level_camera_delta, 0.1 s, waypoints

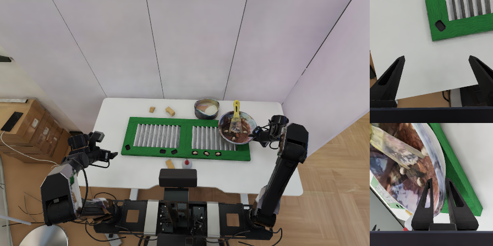R 345 977 512, -43 82 39, 60 58 -55, 20. L -392 870 388, 13 82 56, 97 0 -22, 96. Camera 1054, -2 85 53, 100 2 0

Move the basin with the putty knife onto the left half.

R501501500499500500490 L500500500500501500501
